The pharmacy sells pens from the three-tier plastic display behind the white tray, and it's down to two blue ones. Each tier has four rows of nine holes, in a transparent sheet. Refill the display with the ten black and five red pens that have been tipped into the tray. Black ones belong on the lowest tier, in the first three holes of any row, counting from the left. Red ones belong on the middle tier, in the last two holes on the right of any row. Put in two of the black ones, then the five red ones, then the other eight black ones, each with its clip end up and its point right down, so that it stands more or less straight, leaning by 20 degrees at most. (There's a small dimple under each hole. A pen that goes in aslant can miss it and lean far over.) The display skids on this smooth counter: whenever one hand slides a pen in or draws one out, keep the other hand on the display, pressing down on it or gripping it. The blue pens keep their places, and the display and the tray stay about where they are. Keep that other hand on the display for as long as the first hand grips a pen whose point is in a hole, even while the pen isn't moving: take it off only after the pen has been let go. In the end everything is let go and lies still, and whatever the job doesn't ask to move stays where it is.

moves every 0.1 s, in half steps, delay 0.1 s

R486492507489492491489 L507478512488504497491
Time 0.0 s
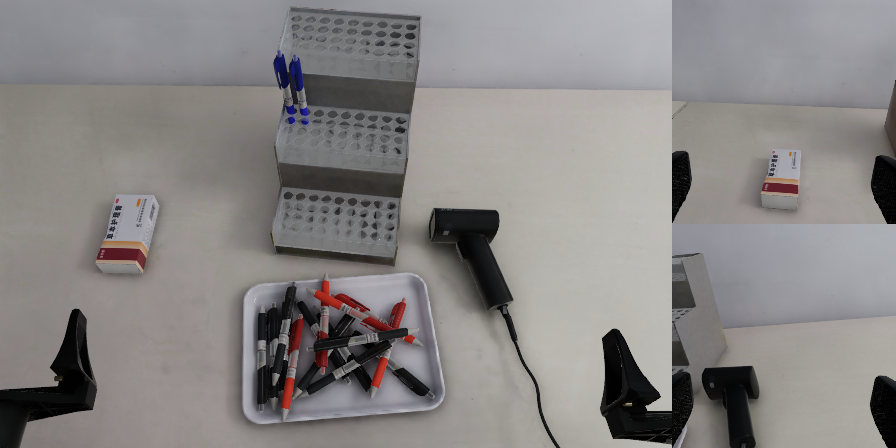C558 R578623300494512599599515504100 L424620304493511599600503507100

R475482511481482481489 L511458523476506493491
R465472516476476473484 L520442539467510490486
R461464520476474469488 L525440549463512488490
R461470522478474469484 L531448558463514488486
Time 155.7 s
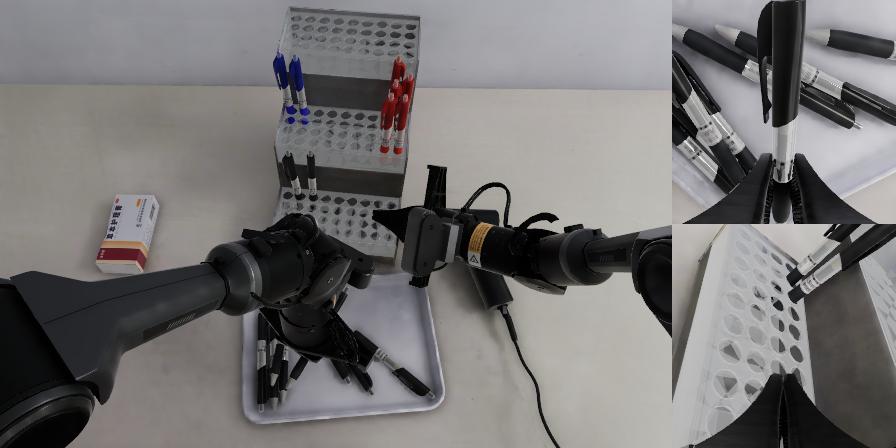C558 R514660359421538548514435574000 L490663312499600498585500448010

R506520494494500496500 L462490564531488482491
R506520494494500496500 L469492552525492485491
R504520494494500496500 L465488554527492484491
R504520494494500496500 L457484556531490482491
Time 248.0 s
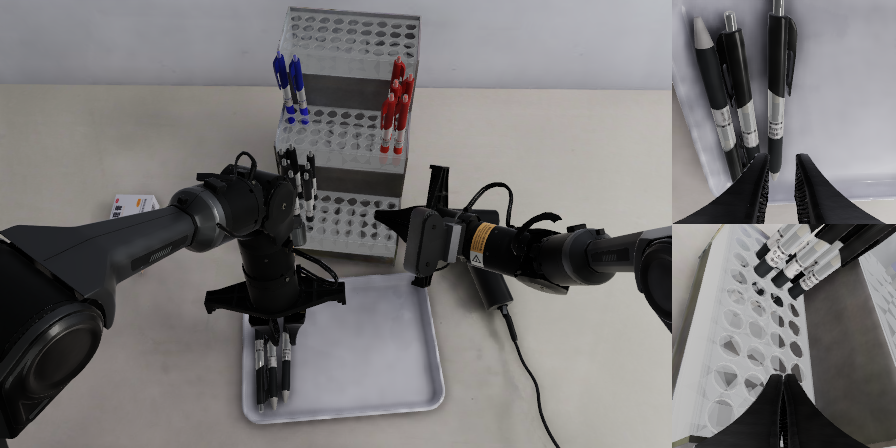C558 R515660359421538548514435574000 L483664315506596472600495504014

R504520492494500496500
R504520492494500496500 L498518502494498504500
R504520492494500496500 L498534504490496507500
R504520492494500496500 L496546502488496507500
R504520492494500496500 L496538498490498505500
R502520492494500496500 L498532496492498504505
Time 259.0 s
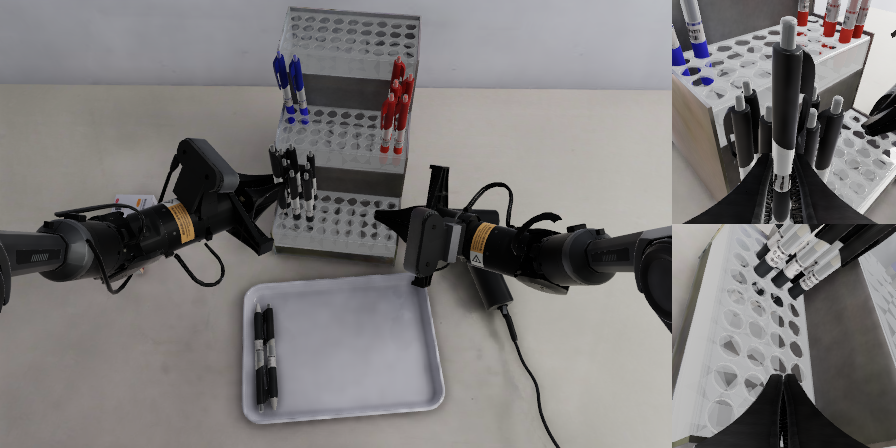C558 R515660359421538548514435574000 L481645361572533561564500423010

R504520492494500496500 L496538496
R504520492494500496500 L498540496
R502520492494500496500 L498536496
R502520492494500496500 L496532494
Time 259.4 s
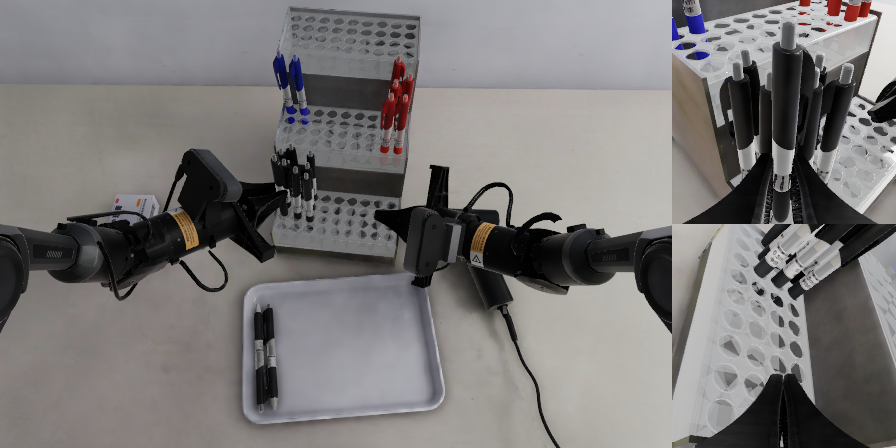C558 R515660359421538548514435574000 L480650361572533561564500423010

R504520492494500496500 L496526494
R504520492494500496500 L496524496
R504520492494500496500 L498522496
R504520492494500496500 L498522494
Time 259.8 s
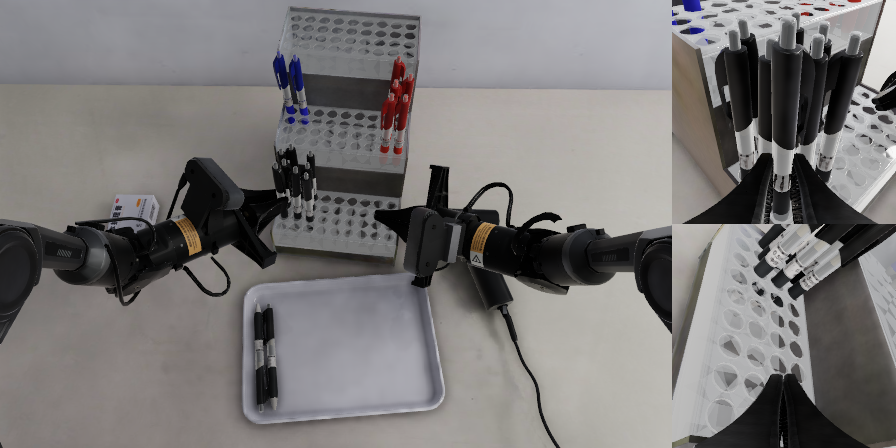C558 R515660359421538548514435574000 L480653361572533561564500423010

R504520492494500496500 L496522494
R504520492494500496500 L496516496
R504520492494500496500 L496512494
R504520492494500496500 L498508494
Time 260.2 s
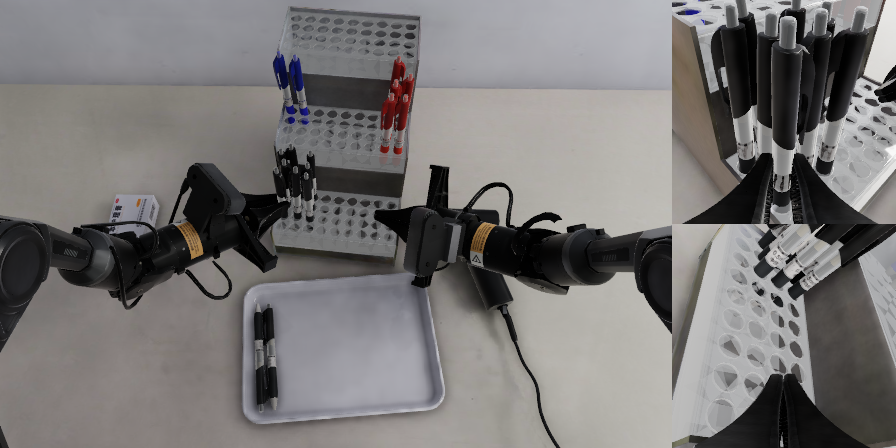C558 R515660359421538548514435574000 L480655361572533561564500423010

R504520492494500496500 L498506496
R504520492494500496500 L496506496
R502520492494500496500 L496506496
R504520492494500496500 L498506496
R504520492494500496500 L500506496
R504520492494500496500 L500504498
R504520492494500496500
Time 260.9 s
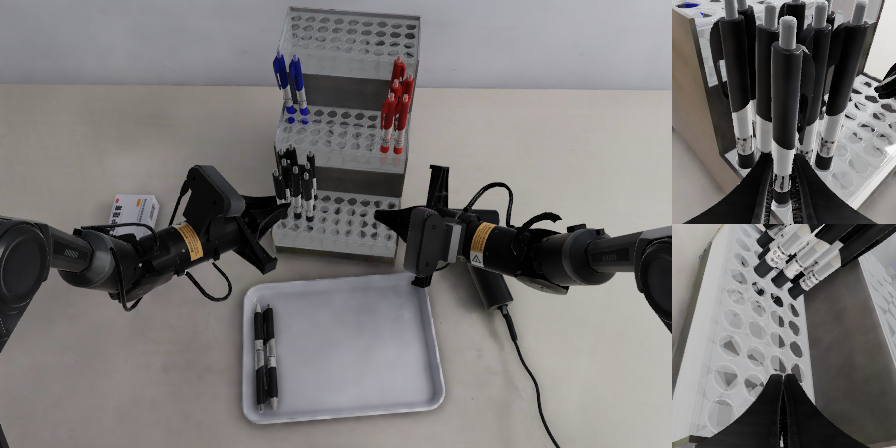C558 R515660359421538548514435574000 L480656361572534561565499424010

R504520492494500496500
R502520492494500496500
R504520492494500496500
R504520492494500496500 L500502498500500502514
R504520492494500496500 L500502498500500502508
R502520492494500496500 L498502500500500502505
R502520492494500496500 L498500500
R504520492494500496500
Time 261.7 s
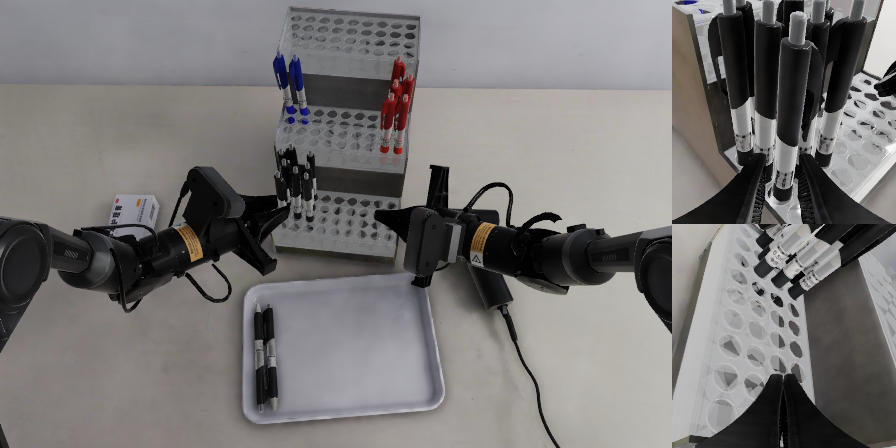C558 R515660359421538548514435574000 L480656360572534561565500424018

R504520492494500496500
R504520492494500496500 L487496491
R502520492494500496500 L475494481500500498500
R504520492494500496500 L462492472500500500500
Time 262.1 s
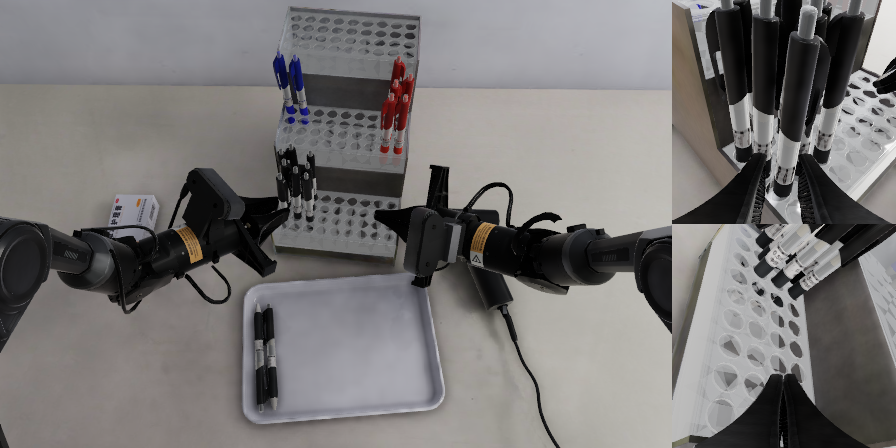C558 R515660359421538548514435574000 L479657359572535560565499424018

R504520492494500496500 L454484471502498500500
R502520492494500496500 L455482486500492506500
R504520492494500496500 L458486504499486512500
R504520492494500496500 L459494526493476520500
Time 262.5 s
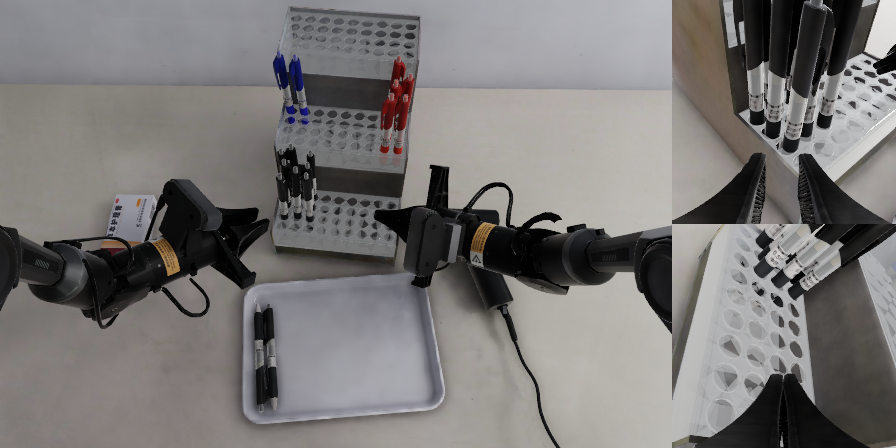C558 R515660359421538548514435574000 L472656356569537562567499426018

R504520492494500496500 L456502541487466523500
R504520492494500496500 L454500543481462523500
R504520492494500496500 L460492540481460519500
R502520492494500496500 L464488530479460515500
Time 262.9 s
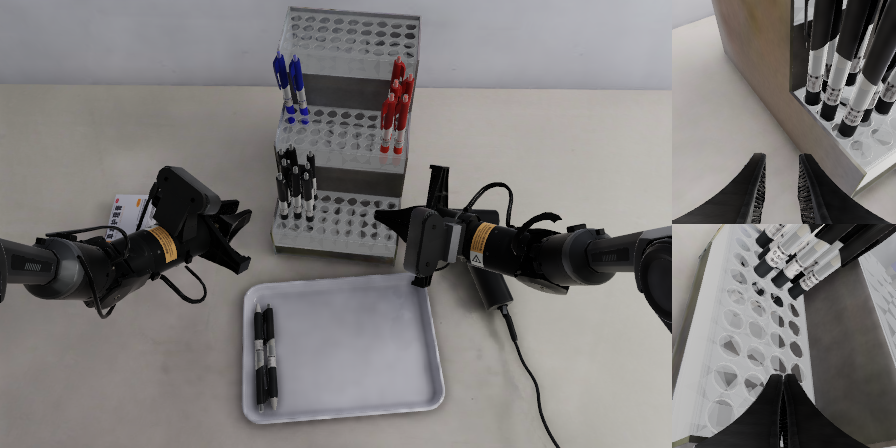C558 R515660359421538548514435574000 L464658361549553569580505440018

R504520492494500496500 L465490520477460511500
R504520492494500496500 L470498506472462510500
R504520492494500496500 L474506493470462508500
R504520492494500496500 L481512481468464506500
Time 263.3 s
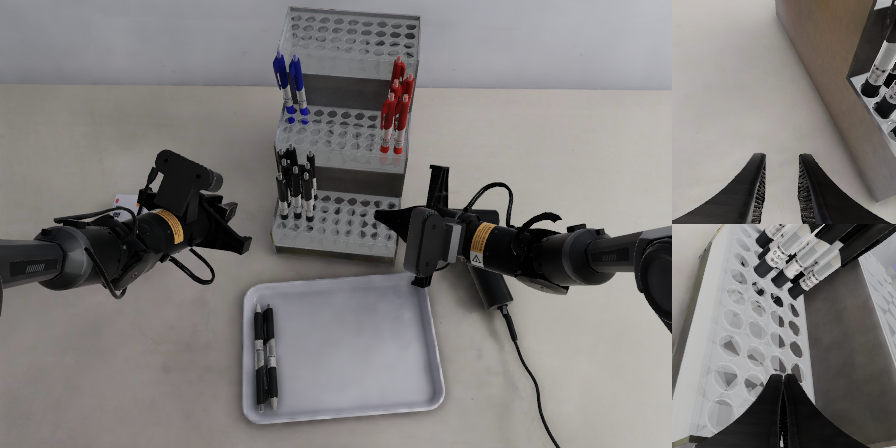C558 R515660359421538548514435574000 L459659362532565569589504455018

R504520492494500496500 L484514473466466504500
R504520492494500496500 L490512463466468504500
R504520492494500496500 L494508456464470502500
R504520492494500496500 L499506448464470502500
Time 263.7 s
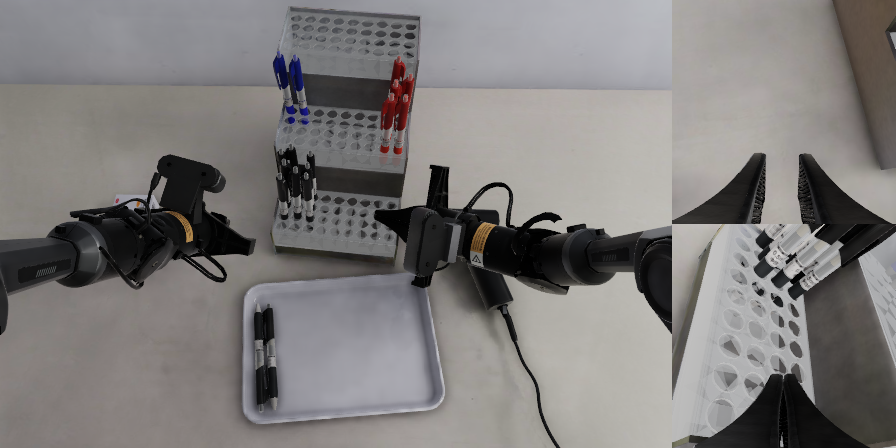C558 R515660359421538548514435574000 L456664355515581556597501474018

R504520492494500496500 L505504442462472500500
R504520492494500496500 L512502435462476500500
R502520492494500496500 L516498431460476498500
R504520492494500496500 L524498431460476498500
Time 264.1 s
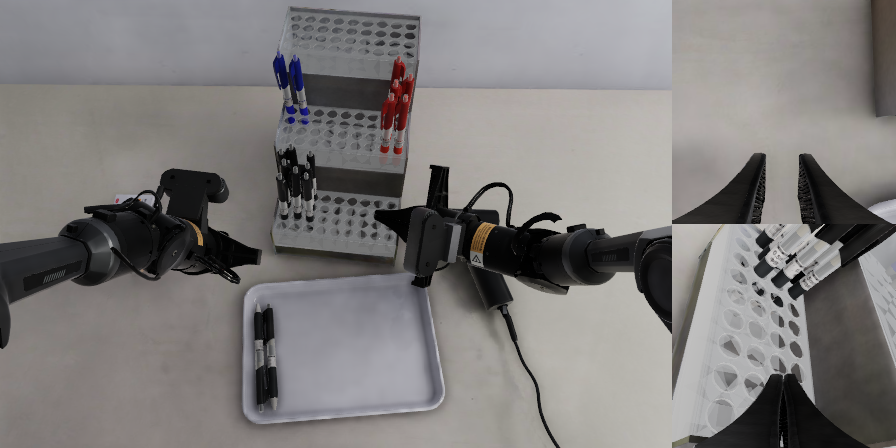C558 R515660359421538548514435574000 L457666346507591540599499486018

R504520492494500496500 L528498432458478498500
R504520492494500496500 L537498438458480498500
R504520492494500496500 L541500440456482498500
R504520492494500496500 L547502437454482499500
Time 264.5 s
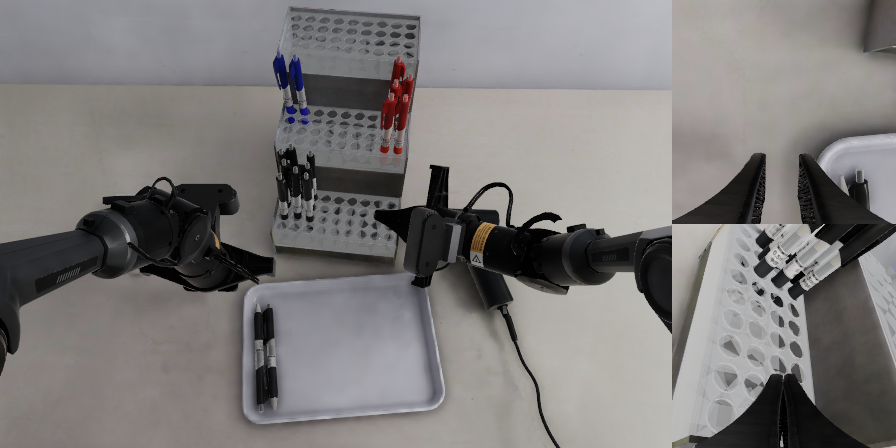C558 R515660359421538548514435574000 L462666335504598519600496498018

R504520492494500496500 L548502435452484499500
R504520492494500496500 L548496435454488499500
R504520492494500496500 L545494441460490498500
R504520492494500496500 L537490450466492500500
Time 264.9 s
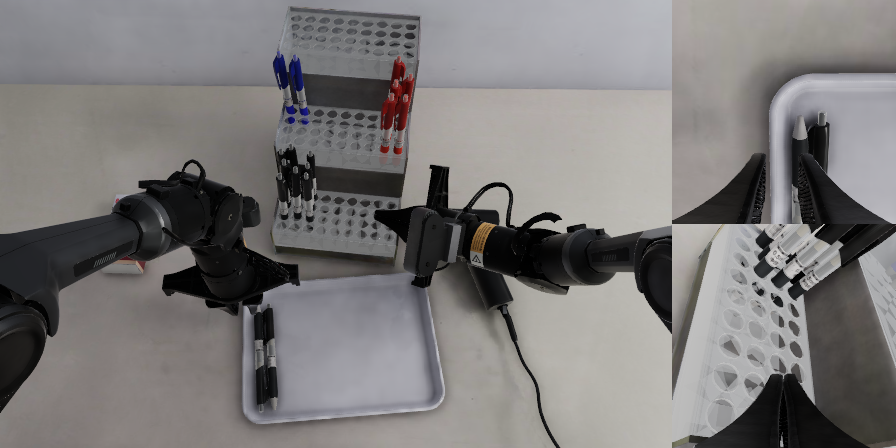C558 R515660359421538548514435574000 L469666325505600494600496506018

R502520492494500496500 L532490458472494500500
R504520492494500496500 L524490467476496501500
R504520492494500496500 L521490473482496501500
R504520492494500496500 L517490477484498501500
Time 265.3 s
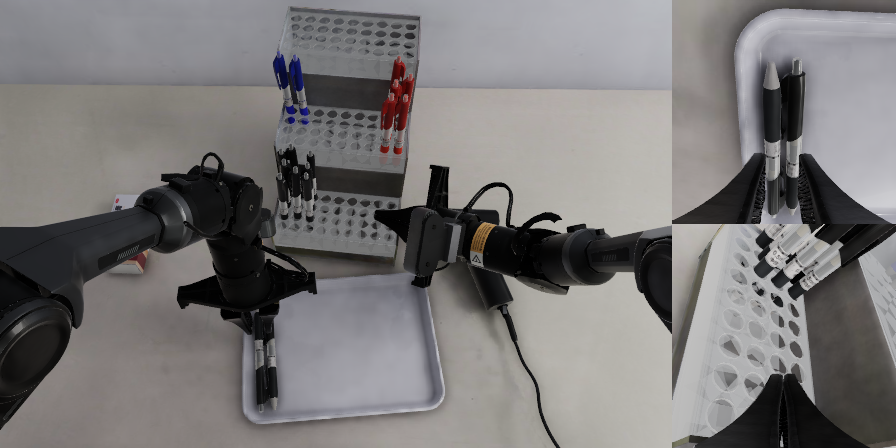C558 R515660359421538548514435574000 L475665318505598479599497510018

R504520492494500496500 L515492481486498501500
R502520492494500496500 L513492481488498501500
R504520492494500496500 L513492481488498501500
R504520492494500496500 L513492483488498501500
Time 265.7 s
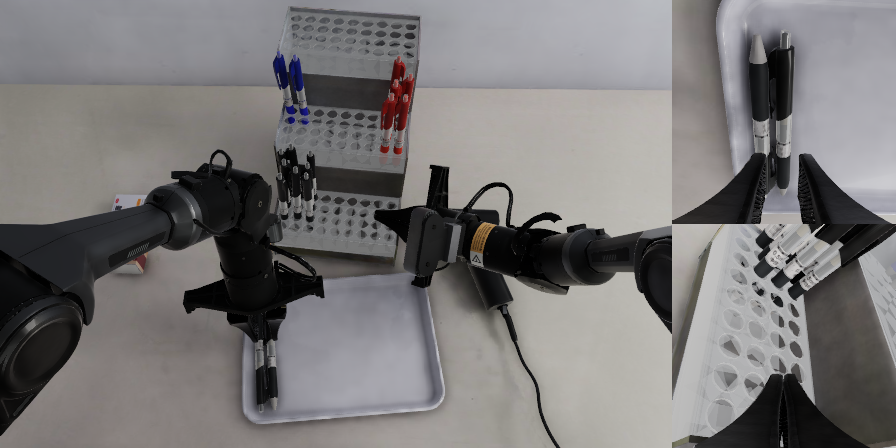C558 R515660359421538548514435574000 L476664316506596474599497510018

R504520492494500496500 L509494487490498501500
R504520492494500496500 L506494492494498500500
R504520492494500496500 L502496496
R504520492494500496500 L502496498
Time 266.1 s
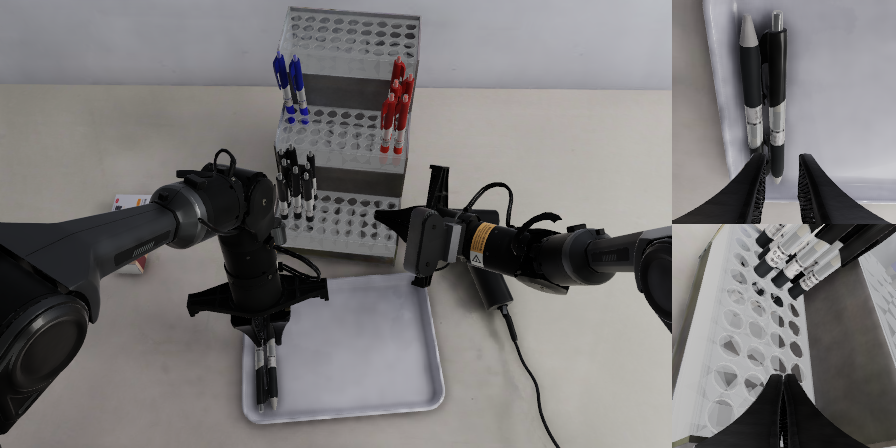C558 R515660359421538548514435574000 L478664315506595470599497511018

R502520492494500496500 L502496498
R504520492494500496500 L502496498
R504520492494500496500 L502496498
R504520492494500496500
R504520492494500496500
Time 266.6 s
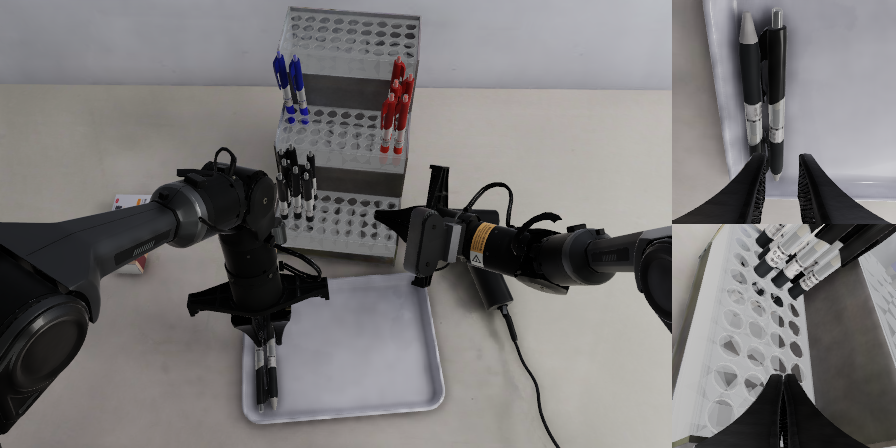C558 R515660359421538548514435574000 L478663314506595469599497511018

R504520492494500496500
R504520492494500496500
R504520492494500496500
R504520492494500496500
R504520492494500496500
R504520492494500496500 L500520500498500502500
R504520492494500496500 L500534502496498502500
R504520492494500496500 L500542504
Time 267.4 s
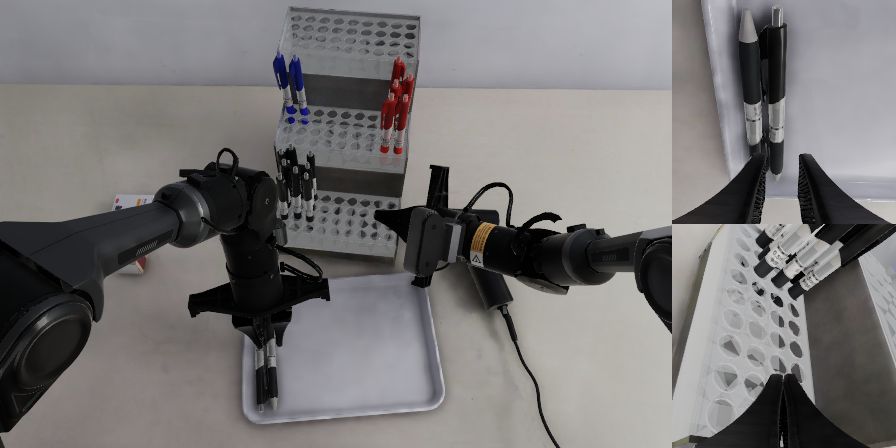C558 R515660359421538548514435574000 L478666314505594467599499511018

R504520492494500496500 L502538504500498500500
R504520492494500496500 L502532504
R504520492494500496500 L500528502
R504520492494500496500 L500526498
